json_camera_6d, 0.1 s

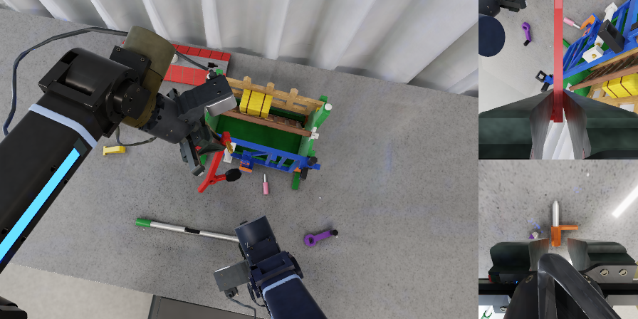R 39 219 717, -9 18 98, 39 91 -14, 26. L -35 -25 534, 63 28 72, -31 -77 57, 10. Camera 768, 1 -21 -98
{"right": {"position": [0.039, 0.219, 0.717], "rotation": [0.918, -0.366, 0.152, 0.386, 0.912, -0.135], "gripper": 0.026}, "left": {"position": [-0.035, -0.025, 0.534], "rotation": [-0.715, 0.578, 0.394, -0.308, -0.765, 0.566], "gripper": 0.010}}

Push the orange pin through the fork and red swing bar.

{"right": {"position": [0.038, 0.218, 0.722], "rotation": [0.918, -0.365, 0.152, 0.385, 0.914, -0.127], "gripper": 0.026}, "left": {"position": [-0.035, -0.025, 0.534], "rotation": [-0.715, 0.578, 0.394, -0.307, -0.765, 0.566], "gripper": 0.000}}
